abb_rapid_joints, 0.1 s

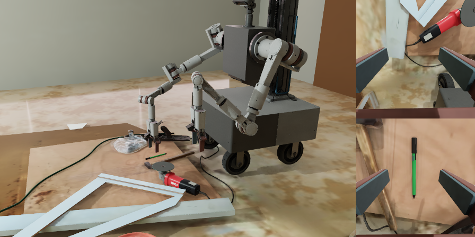R joints 154 -88 -161 -42 61 82 26, 538 -118 52, -2 2 -100, 22 -98 -2, 78. L joints -114 -86 103 -112 -13 135 -19, 467 402 286, -3 0 -100, 0 -100 0, 78. Camera 1020 1682 937, -32 -88 -34, -94 34 0
T_ROB_R: MoveAbsJ [153.8,-88.5,-160.8,-42.1,60.8,82.4,25.6], vmax, fine, tool0;
T_ROB_R: g_MoveTo 78.2;
T_ROB_L: MoveAbsJ [-113.6,-85.9,103.3,-111.8,-13.1,134.6,-19.2], vmax, fine, tool0;
T_ROB_L: g_MoveTo 78.2;

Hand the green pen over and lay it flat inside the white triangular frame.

T_ROB_R: MoveAbsJ [154.7,-89.7,-163.1,-40.5,61.2,81.2,26.3], vmax, fine, tool0;
